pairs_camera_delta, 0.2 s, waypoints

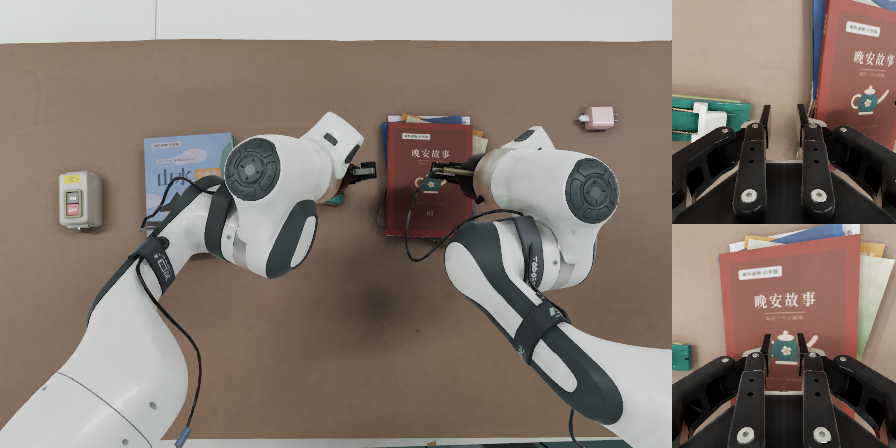R 200 -98 794, -24 -19 95, 96 9 26, 26. L 31 -89 791, 36 -8 93, 93 -7 -37, 26. Camera 861, 0 -11 -99

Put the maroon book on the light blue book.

R: position x=+35 y=+1 z=+5 rotation rx=-0.5 ry=+0.4 rz=-0.2 grip=+1 | L: position x=+40 y=-11 z=+9 rotation rx=+0.1 ry=-3.5 rz=-0.2 grip=+1
